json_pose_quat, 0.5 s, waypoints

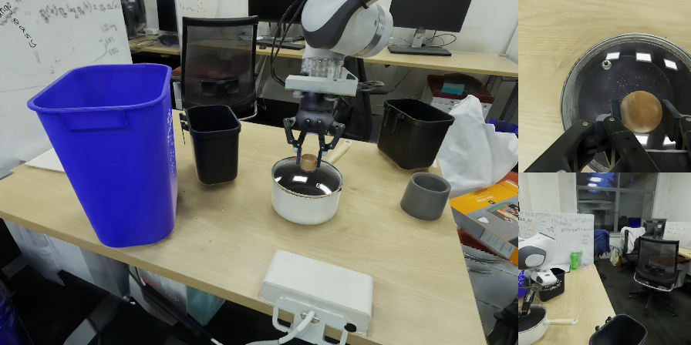R 642 27 125, -20 28 -94, 83 56 -1, 42. Camera 259 506 465, 64 -55 -53, -64 -77 2
{"arm": {"position": [0.642, 0.027, 0.125], "rotation": [0.157, -0.463, -0.869, -0.077], "gripper": 0.042}}

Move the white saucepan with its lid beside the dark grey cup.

{"arm": {"position": [0.646, 0.015, 0.152], "rotation": [0.152, -0.478, -0.862, -0.079], "gripper": 0.050}}
